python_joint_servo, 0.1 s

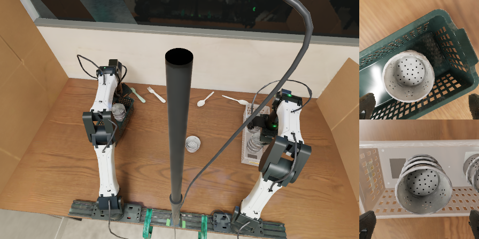R joints -15 114 103 -78 0 -100, 362 -361 159, 2 -1 -100, 99 -13 2, 92. L joints 8 136 137 -77 -9 -42, 502 355 147, 19 20 -96, 79 -62 3, 91. Camera -112 -8 930, 56 4 -83, 9 -100 2
right.servo_j([-0.262, 1.986, 1.792, -1.368, -0.007, -1.737])
right.gripper.move(0.092)
left.servo_j([0.139, 2.380, 2.385, -1.345, -0.158, -0.735])
left.gripper.move(0.091)

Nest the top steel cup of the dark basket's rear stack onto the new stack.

left.servo_j([0.172, 2.379, 2.344, -1.322, -0.150, -0.683])
left.gripper.move(0.092)
